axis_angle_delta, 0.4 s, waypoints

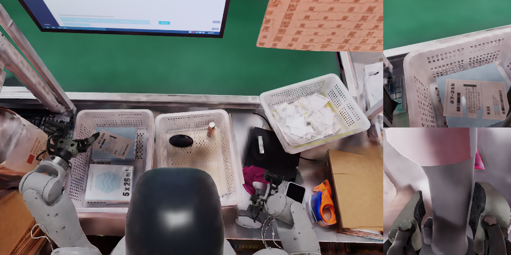R 268 -301 55, 29 19 -94, -33 -90 -28, 49. L 460 357 307, 93 -24 -26, -25 -97 0, 121. Camera 42 -32 1259, 41 0 -91, 3 -100 1

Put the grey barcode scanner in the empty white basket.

right position: 1.8 -0.1 9.8; rotation: -0.07 -0.17 0.98 25.7; gripper: 0.8
